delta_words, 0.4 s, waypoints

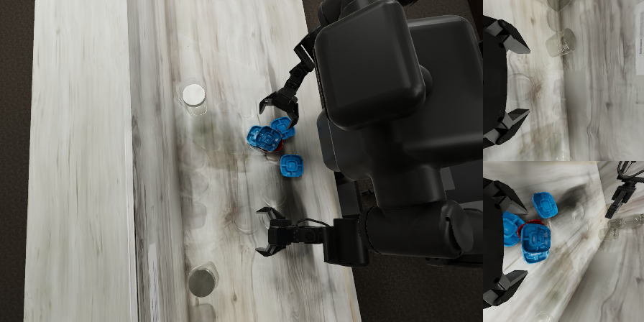R 120 932 321, -36 70 -61, -87 0 50, 107. L 45 885 -60, -80 61 2, 2 -1 100, 107. Camera 1024, 0 98 19, 100 0 0

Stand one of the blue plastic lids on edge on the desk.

R right 6 down 3 near 9 ccw 2
